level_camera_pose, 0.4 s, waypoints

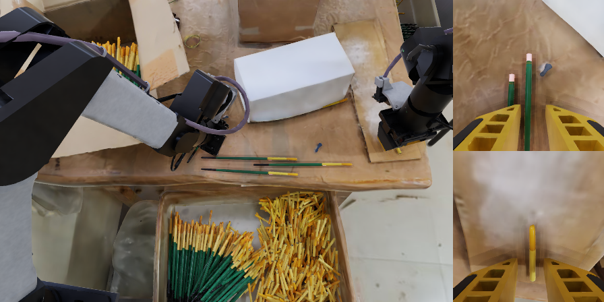R 301 635 292, 0 100 -8, 97 2 25, 22. L -76 637 339, 14 86 49, 87 12 -47, 22. Camera 651, -6 91 41, 100 7 0
R575659323500600492597502525022 L481659335514586549587512453022

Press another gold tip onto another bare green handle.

R574657321500600491597502523000 L481658333514587548587512452000
